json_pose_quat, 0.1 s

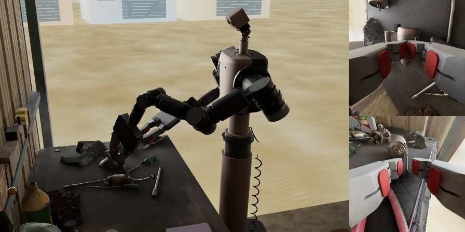R 507 -223 23, 77 54 -35, 57 -82 1, 29. L 621 71 58, 35 -46 -82, -50 65 -57, 11. Base. Camera 473 1686 856, -8 -94 -34, -100 9 0
{"right": {"position": [0.507, -0.223, 0.023], "rotation": [0.168, -0.784, -0.250, -0.543], "gripper": 0.029}, "left": {"position": [0.621, 0.071, 0.058], "rotation": [0.095, -0.305, 0.903, -0.286], "gripper": 0.011}, "base": [0.000, 0.000, 0.000]}

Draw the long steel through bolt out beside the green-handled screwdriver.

{"right": {"position": [0.507, -0.221, 0.023], "rotation": [0.171, -0.784, -0.244, -0.545], "gripper": 0.024}, "left": {"gripper": 0.010}}
